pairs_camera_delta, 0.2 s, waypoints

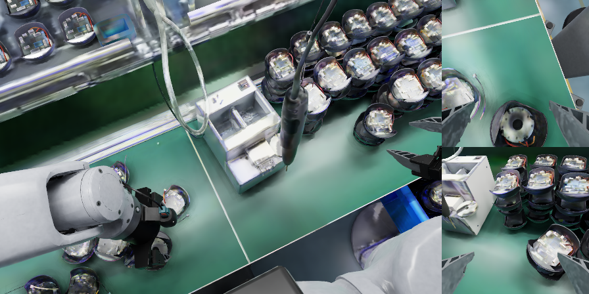R 350 -17 674, -60 -24 76, 70 -62 36, 82. L -112 179 700, 34 41 85, 11 88 -46, 76. Camera 802, 0 -35 -94

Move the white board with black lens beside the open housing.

R: position x=-25 y=+45 z=+7 rotation rx=-1.4 ry=-1.0 rz=+5.8 | L: position x=+0 y=+0 z=+0 rotation rx=+0.0 ry=+0.0 rz=-0.1 grip=+1
